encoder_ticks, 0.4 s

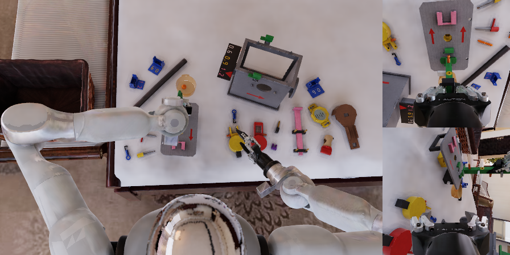R joints -40 14 -52 114 -36 -17 19, 395 -183 96, 74 50 -44, 34 29 90, 78. L joints -22 -56 73 -111 44 -7 69, 494 35 169, 49 -6 -87, 11 99 -1, 16. Camera 51 11 1278, 31 -1 -95, 0 -100 1
1597,2204,1462,3345,1639,1858,2262,78,1799,1409,2877,781,2553,1969,2835,16

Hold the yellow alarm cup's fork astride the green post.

1560,2200,1531,3393,1821,1847,2187,79,1785,1407,2890,781,2548,1974,2829,0
